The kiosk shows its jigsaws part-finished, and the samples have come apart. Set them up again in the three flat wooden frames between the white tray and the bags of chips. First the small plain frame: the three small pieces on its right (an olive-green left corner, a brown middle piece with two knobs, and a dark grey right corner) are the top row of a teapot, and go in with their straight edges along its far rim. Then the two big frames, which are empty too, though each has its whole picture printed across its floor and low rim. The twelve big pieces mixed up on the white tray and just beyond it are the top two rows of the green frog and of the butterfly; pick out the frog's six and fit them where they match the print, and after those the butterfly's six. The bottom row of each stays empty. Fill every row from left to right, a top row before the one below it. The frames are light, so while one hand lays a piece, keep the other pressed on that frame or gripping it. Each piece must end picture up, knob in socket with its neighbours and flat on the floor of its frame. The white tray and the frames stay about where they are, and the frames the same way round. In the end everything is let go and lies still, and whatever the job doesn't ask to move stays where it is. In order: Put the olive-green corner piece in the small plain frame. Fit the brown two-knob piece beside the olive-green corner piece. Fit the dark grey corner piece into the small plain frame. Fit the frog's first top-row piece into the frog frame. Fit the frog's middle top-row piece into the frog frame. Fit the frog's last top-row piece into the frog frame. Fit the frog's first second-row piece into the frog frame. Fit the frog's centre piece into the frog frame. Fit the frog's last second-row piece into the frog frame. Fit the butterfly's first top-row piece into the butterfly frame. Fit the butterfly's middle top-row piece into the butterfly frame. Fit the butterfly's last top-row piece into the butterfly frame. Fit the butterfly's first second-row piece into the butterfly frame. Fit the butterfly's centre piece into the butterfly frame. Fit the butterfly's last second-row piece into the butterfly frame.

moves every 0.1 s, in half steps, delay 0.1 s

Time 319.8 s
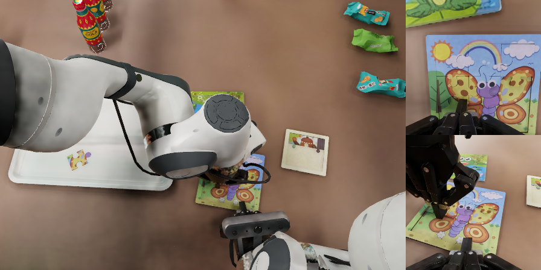C565 R517714302493564577600501508000e576567255 L504715315500600500598500480000e413577289

R512536493
R512536493
R512536493 L486482503
R512536493 L472464505
R512536493 L434452513502528499500
R512536493 L396442519502556499500
R512536493 L351442526500588500500
R512536493 L324444528501608497500
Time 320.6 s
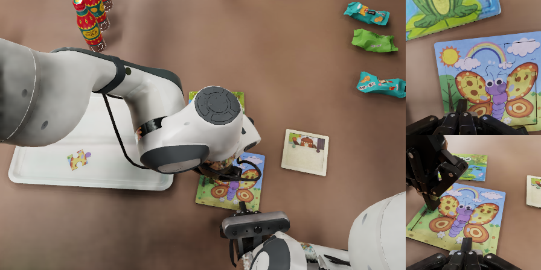C565 R517714302493564577600501508000e576567255 L498712318500600499594500465000e408574289

R512536493 L308454530501622497500
R512536493 L308462526503624497500
R512536493 L350472512503594497500
R512536493 L358478506505592496500
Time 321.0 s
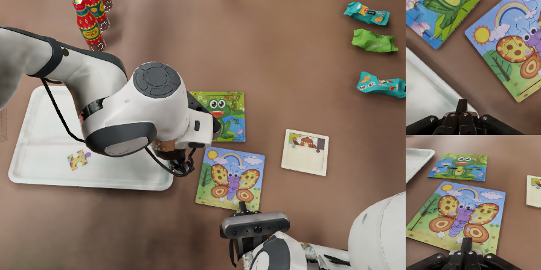C565 R517714302493564577600501508000e576567255 L472706326499600497555498417000e393564289

R512536493 L399482494505568496500
R512536493 L388486499503578497500
R512536493 L409486499503562497500
R512536493 L391488506503574497540
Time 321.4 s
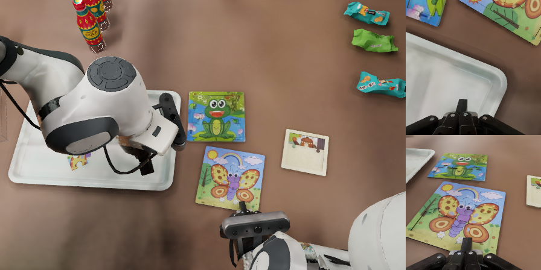C565 R517714302493564577600501508000e576567255 L458706327499600497521497402000e385559286

R512536493 L406490507506562498540
R512536493 L390492511506574498540
R512536493 L406492507506562498540
R512536493 L381496510506580498540
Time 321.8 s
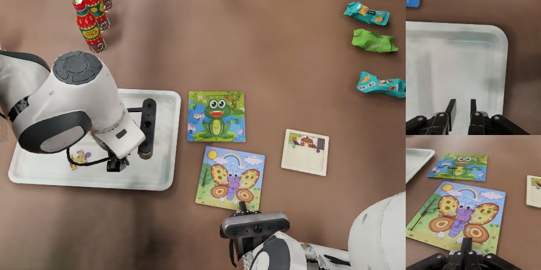C565 R517714302493564577600501508000e576567255 L447706330500600497492497400027e380557283

R512536493 L358500517506600498540
R512536493 L352508517506620498540
R512536493 L350512518506632498536
R512536493 L376520512506626500527
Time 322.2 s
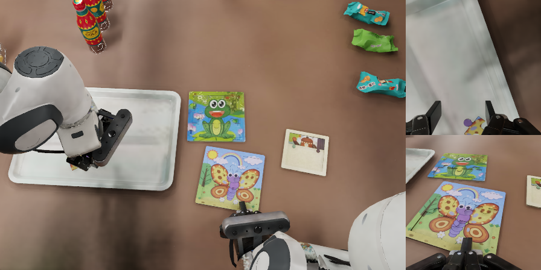C565 R517714302493564577600501508000e576567255 L430707334500600497445497417071e375555280

R512536493 L402524506506618500517
R512536493 L435526500506582500507
R512536493 L462526496506548500500
R512536493 L482524492504524500500
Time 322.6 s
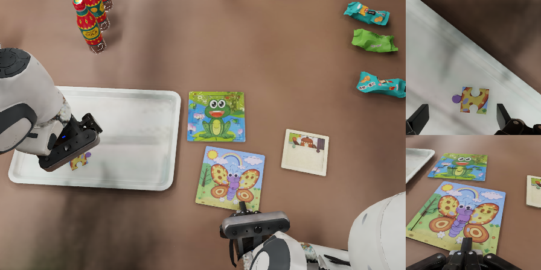C565 R517714302493564577600501508000e576567255 L419710335500600498414499449088e373554281

R512536493 L490524491504514500500
R512536493 L493522492504508500500
R512536493 L493520494504506500500
R512536493 L495514493
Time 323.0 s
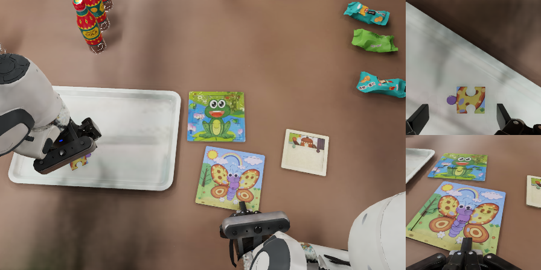C565 R517714302493564577600501508000e576567255 L418713335500600498411499453088e372555283

R512536493 L497508493
R512536493 L499504492
R512536493 L500502494
R512536493 L498502494
